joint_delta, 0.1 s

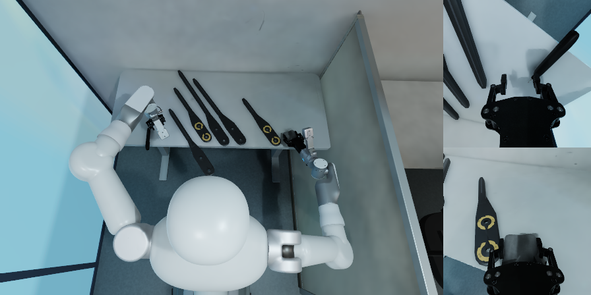R joints 6 55 -13 -85 49 17 18, 554 -376 48, 84 33 -43, 36 -93 -1, 57. L joints -106 31 130 -57 -10 -36 -65, 553 311 89, 7 4 -100, -57 82 -1, 46. Camera -4 -19 1202, 38 0 -93, 5 -100 2

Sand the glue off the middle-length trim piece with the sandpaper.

R540500499584492484530483 L497501500500500500498501
